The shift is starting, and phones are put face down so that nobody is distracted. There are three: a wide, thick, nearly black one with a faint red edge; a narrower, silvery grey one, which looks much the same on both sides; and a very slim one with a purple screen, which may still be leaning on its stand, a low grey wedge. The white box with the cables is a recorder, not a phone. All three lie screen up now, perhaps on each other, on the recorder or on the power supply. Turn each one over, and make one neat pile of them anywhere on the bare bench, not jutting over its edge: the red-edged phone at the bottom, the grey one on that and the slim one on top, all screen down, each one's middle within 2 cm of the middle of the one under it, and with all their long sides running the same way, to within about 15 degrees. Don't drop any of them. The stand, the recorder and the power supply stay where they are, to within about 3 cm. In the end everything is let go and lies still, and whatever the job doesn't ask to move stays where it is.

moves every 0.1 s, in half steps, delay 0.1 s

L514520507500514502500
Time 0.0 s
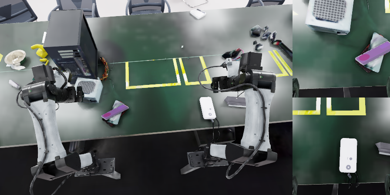C560 R588657356497586550600499507098 L411660346497588548600499507098

L527538514498526504500
L549562523497546508500
L562570526499562512500
L572580527499572512500
L574580527499576512500
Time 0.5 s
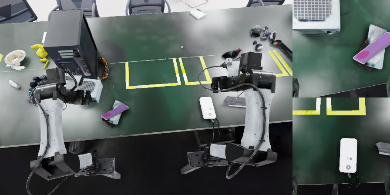C560 R588657356497586550600499507098 L419675351505590543598503482098

L574580527499576512500
L574584531499578512500
L574590531497578512500
L574590529495578512500
L576592529497570510500
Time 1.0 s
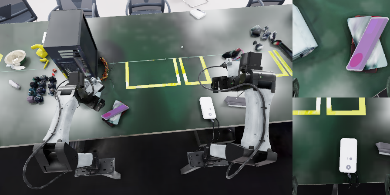C560 R588657356497586550600499507098 L433694357516593534579509439098

L580596533500564506500
L578596529498548504500
L574594527498538502500
L559574520498526500500
L545556513498518500500
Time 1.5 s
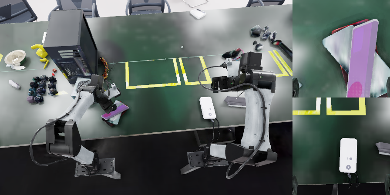C560 R588657356497586550600499507098 L447714364521594527556511418098

L528528508500512500500
L516512503500508498500
L508504503
L508502503
L508502505
L508502505
L508502503
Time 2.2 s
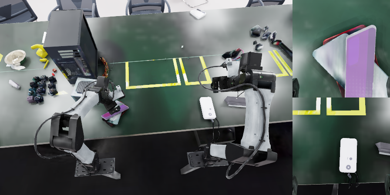C560 R588657356497586550600499507098 L450717365522594526553511416098

L506500502
L506498500
L504498500
hold
hold
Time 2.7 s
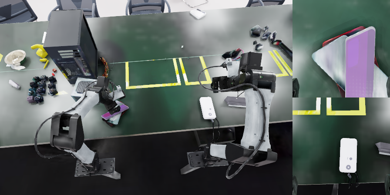C560 R588657356497586550600499507098 L450717365523594526552510415098

hold
hold
L506512494496502502485
L513524487490504503485
L515534483486504503480
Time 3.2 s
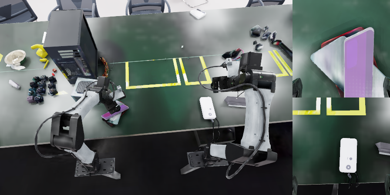C560 R588657356497586550600499507098 L452719364523594524551509414084

L513536481486504503486
L505538482484502505493
L499542482484500505500
L495540484484498505500
L493532485486498503500
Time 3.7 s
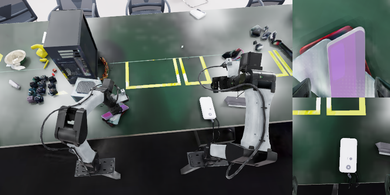C560 R588657356497586550600499507098 L454727361522597514548501412071

L495524488490498503500
L495518492492498503500
L495510492494498502500
L494506494
L496506494
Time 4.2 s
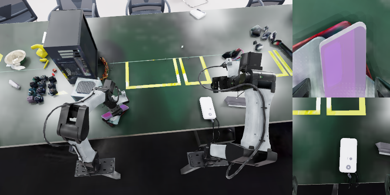C560 R588657356497586550600499507098 L454730361521597510548499412071

L496506494
L494506494
L496506494
L496506494
L496504496
L496504496
L496504498
L496504498
L498504498
L498504498
L498504496
L498504498
L498504498
L498504498
L500504498
L500502496
L498500498
L498500498500500502460
L498500498500500502460
L502500494498500500460
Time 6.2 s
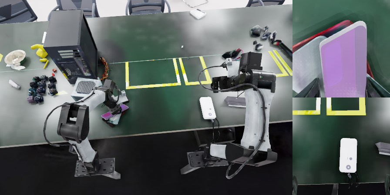C560 R588657356497586550600499507098 L453730361520597510548499413044

L500500496500500500460
L500500496500500500460
L500500496500500500460
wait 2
L500486500504500498490
L502472504510500497490
R482508505499496510500 L503446508518500495490
R465516508499494522500 L505420514526500494490
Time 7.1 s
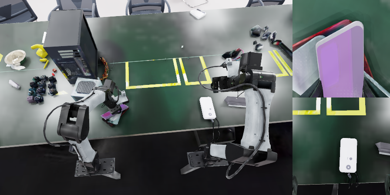C560 R588657356497586550600500507098 L453730360520597510548499413044

R439528514497490538500 L532382528523494480490
R416532520499486552500 L557352544520488467490
R400534521496484560500 L596334559511480451490
R390532521496482564500 L624322570508476440490
R389530519496480566500 L618350560499472432490
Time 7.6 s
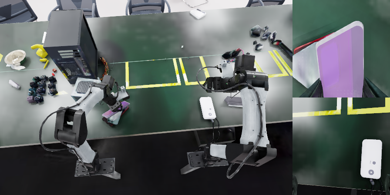C560 R576665360471583548596526513098 L462712362533594510555490417044

R389530517495480568500 L601392545489472427490
R387528512493480568500 L586420532481472425490
R387526508491480568500 L584420534481472423490
R387524506489480567500 L582416534481472423490
R389526505489480569500 L578420525475472422490
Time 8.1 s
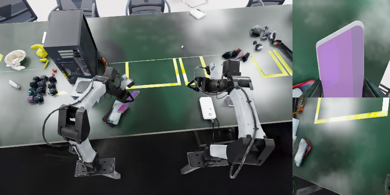C560 R557673366438565543577559522098 L479702369566574511559458431044

R392526503485478569500 L575432515467474422490
R394528495481478569500 L574438507461476423490
R396528495479478567500 L572438501457478423490
R398530489475476567500 L573438495453480425490
R401534487469476566500 L573440489447484426490
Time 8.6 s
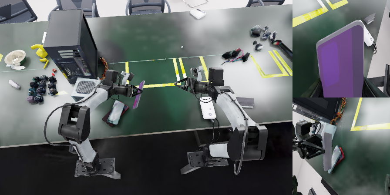C560 R538679372413531537545582536098 L493696376590537522543428445044

R405542484462474564500 L569446491443484428490
R415548482454474555500 L559458494440486436490
R427552485449476549500 L550468499440488444490
R443544488451480537500 L538470509449486456490
R456538493454484527500 L527466516462486465490
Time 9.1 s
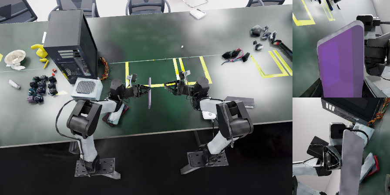C560 R521684373403497523506592538098 L506692374597504523512406469044

R474524494465490514500 L513462517478488476490
R484514495476494506500 L503460516491490483490
R490500493490496503500 L499458514503492488490
R490500493 L499458510509492491490
R490500493 L499460510511494493490
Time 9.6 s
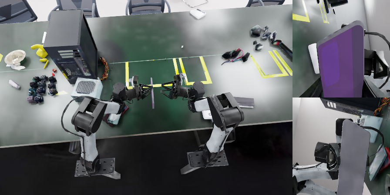C560 R519687373402494520499597524098 L507692375596501527505402483044

R492502495 L499458508513494493490
R494502496 L502462506510496495490
R496502498 L502466504510498497490
L502468502508500497490
L500470502508500497490
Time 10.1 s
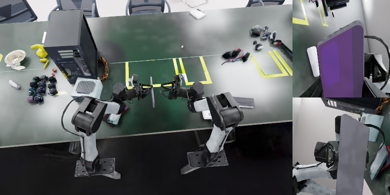C560 R518687372402494519499597523098 L507691376596499529505402482044

L500470502508500497490
L500472502508500497490
L502474502506500498490
L502484502
L500492502
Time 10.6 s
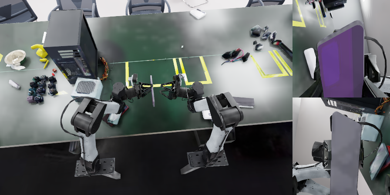C560 R518687372402494519499597523098 L507687376596497529503402479044

hold
L500506502
L500506500
hold
hold
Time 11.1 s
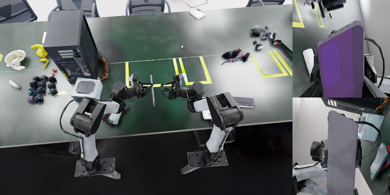C560 R518687372402494519499597523098 L507687376596497529503402479044

R484500497496498500483
R468502494492496497483
R454502493492496497484
R454494499498500500492
R461484509
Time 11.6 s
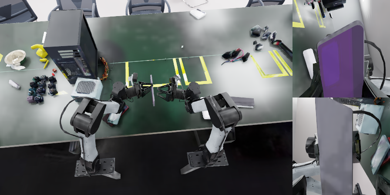C560 R511689368401497514499598518074 L507687376596497529503402479044

R467484518504508502500
R477486520504508500500
R483488521502508500500
R491486521504508502500
R497484520506508502500
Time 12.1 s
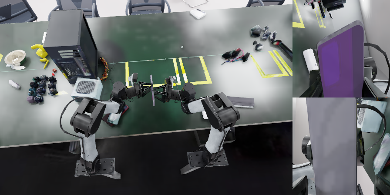C560 R507689368401497514500599517074 L507687376596497529503402478044

R499486520504506502500
R499484518506506502500
R499484516506504502500
R499486514
R499492508
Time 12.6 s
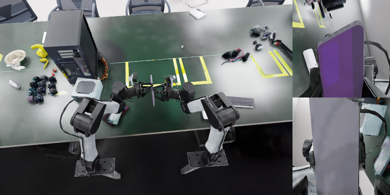C560 R506688370401496516499598518074 L507687376596497529503402478044

R500496504
hold
R502500502500500500460
R500500500500500500460
R500500500500500500460
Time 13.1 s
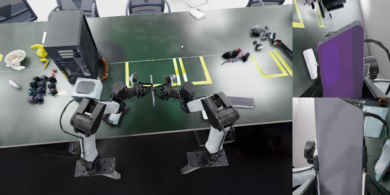C560 R506688370402496517499598519044 L507687376596497529503402478044

R500498500500500500460
R500498500500500500460
R500498500500500500460
hold
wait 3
L500502500500500500540
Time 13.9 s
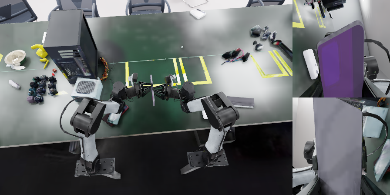C560 R506688370402496517499598519044 L507687376596497529503402478044

L500502500500500500540
L500502500500500500540
L500502500500500500518
L500502500500500500512
hold
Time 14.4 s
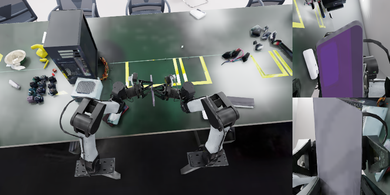C560 R506688370401496517499598518044 L507687376596497529503402478097

hold
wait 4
L484502499
L466502498
L438504492
L408508490
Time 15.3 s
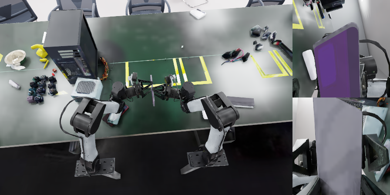C560 R506688370401496517499598518044 L504687377595496530503403477097

R514508501501504486490 L393514483497502510500
R528520502502506474490 L393518475497504518500
R550518503515508459490 L420522471501506538500
R568512509528510448490 L446518470510508555500
R575512517538510440490 L462500473530512562500
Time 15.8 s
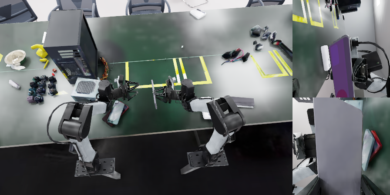C560 R512698368404523518524597500044 L485697374593521530522403499097

R575508523546506439490 L462476495552514564500
R574516527544504435490 L455480511556512568500
R576524529541504433490 L449496517549510571500
R578530529535504430490 L447508518543508575500
R580532529531506430490 L445510518539506577500
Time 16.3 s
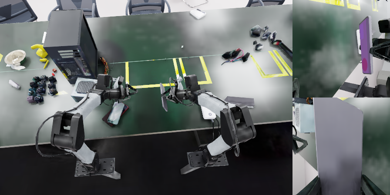C560 R526706369424561525564576509044 L478699370579556525561422486097

R584534530525508430490 L445512516535504577500
R586536528521510429490 L447512512529504578500
R586536526519512427490 L447516510523504578500
R587538524515512427490 L445516510521502578500
R579542517511512425490 L431530509517500573500
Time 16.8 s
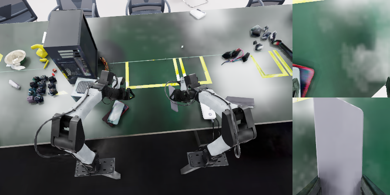C560 R542715372461586534592538509044 L469704369545584530589461475097

R573548515509514424490 L419544507515498569500
R562562508500510442490 L410564500510498557500
R554570502489508459490 L405586488505498548500
R539574493482504475490 L417586478499500538500
R527576486479502483490 L427568481498498530500
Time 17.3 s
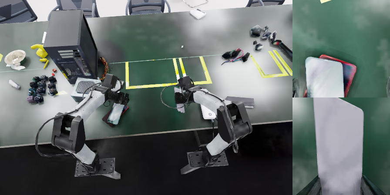C560 R551726372492594534600506506044 L456715370517591537596494472097

R519560487483502489490 L451540487499498518500
R515548489485502491490 L467526486495498512500
R513536491488502493490 L479518487496500506500
R511530491490502495490 L483516489496498504500
R511524493492502495490 L485516487496498504500
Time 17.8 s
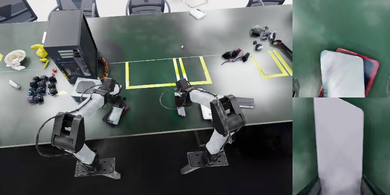C560 R553733370497596526600502506044 L452718370511592538596500472097

R511522493492502495490 L485516487496498504500
R511520493492502495490 L487512489
R508516495494504498490 L492504495
R508514497494504498490
R508512497496504498490
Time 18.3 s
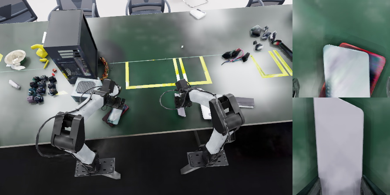C560 R553734370497597525600501507044 L450720368509593536596501472097

R508512497
R506510494
R506508496
R504506496
R504504496
